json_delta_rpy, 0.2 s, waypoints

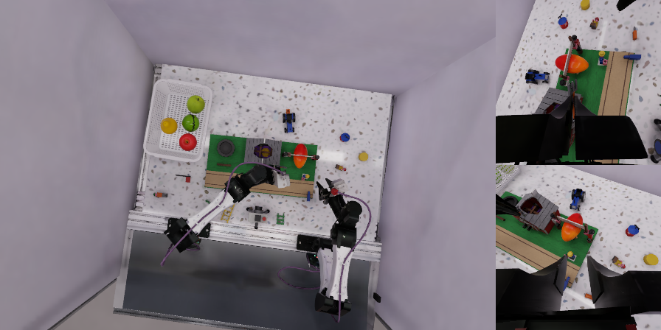R 289 -245 193, 79 45 -42, 47 -88 -4, 34. L 325 -61 174, 36 -79 -50, -93 -26 -26, 4. Camera 274 52 1429, 4 1 -100, 13 -99 -1

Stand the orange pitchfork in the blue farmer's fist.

{"right": {"position": {"x": 10.2, "y": 81.6, "z": 32.4}, "rotation": {"roll": 8.9, "pitch": -16.5, "yaw": 11.7}, "grip": 0.39}, "left": {"position": {"x": -22.7, "y": 24.8, "z": 36.5}, "rotation": {"roll": -20.7, "pitch": -0.2, "yaw": -8.7}, "grip": 0.00}}
